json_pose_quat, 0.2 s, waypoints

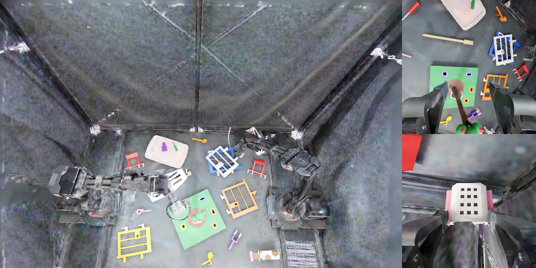R 332 -379 81, 17 -64 -75, 96 28 -1, 52. L 36 82 330, 26 -20 -94, 52 -80 31, 63. Camera -197 -1 1249, 44 -2 -90, 2 -100 3
{"right": {"position": [0.332, -0.379, 0.081], "rotation": [0.279, 0.562, 0.748, -0.217], "gripper": 0.052}, "left": {"position": [0.036, 0.082, 0.330], "rotation": [0.136, 0.943, 0.288, 0.098], "gripper": 0.063}}

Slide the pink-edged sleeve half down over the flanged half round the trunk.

{"right": {"position": [0.323, -0.363, 0.103], "rotation": [0.268, 0.587, 0.735, -0.208], "gripper": 0.011}, "left": {"position": [0.046, 0.106, 0.331], "rotation": [0.137, 0.939, 0.305, 0.075]}}
